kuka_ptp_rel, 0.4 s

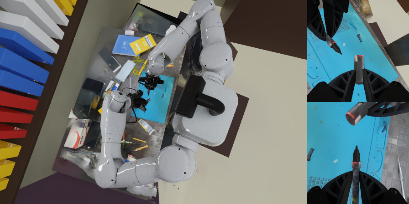R joints -33 -25 -4 -126 3 33 44, 258 -104 65, 4 35 -94, 93 33 16, 10. L joints 29 -53 -3 -102 -22 39 -69, 231 -4 97, -44 -35 -82, -88 37 31, 16. Camera 126 130 1091, 6 -15 -99, -92 -40 0

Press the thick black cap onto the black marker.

R: PTP_REL {A1 -0.06, A2 0.00, A3 0.06, A4 -0.39, A5 -0.23, A6 0.45, A7 -0.11}
R: GRIP(0.0)
L: PTP_REL {A1 4.83, A2 1.27, A3 -4.05, A4 0.93, A5 -6.74, A6 9.99, A7 4.61}
L: GRIP(0.0)
